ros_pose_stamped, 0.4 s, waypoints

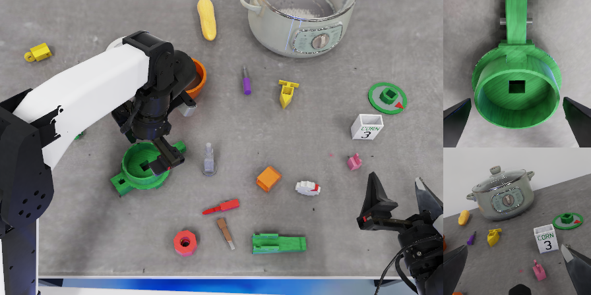R 236 -281 164, 98 9 -15, 4 -94 -34, 88. L 316 147 65, -16 19 -97, -77 -64 0, 87. Camera 4 -1 706, 46 0 -89, 3 -100 2
right_pose: {position: {x: 0.2356, y: -0.2815, z: 0.1637}, orientation: {x: -0.751, y: 0.098, z: -0.636, w: 0.145}}
right_gripper: {position: 0.0884}
left_pose: {position: {x: 0.3158, y: 0.1472, z: 0.0647}, orientation: {x: -0.897, y: 0.423, z: 0.116, w: 0.053}}
left_gripper: {position: 0.0872}

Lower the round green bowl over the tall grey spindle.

right_pose: {position: {x: 0.2356, y: -0.2815, z: 0.1638}, orientation: {x: -0.751, y: 0.098, z: -0.636, w: 0.145}}
left_pose: {position: {x: 0.3144, y: 0.1493, z: 0.0519}, orientation: {x: -0.897, y: 0.423, z: 0.116, w: 0.053}}
left_gripper: {position: 0.0842}
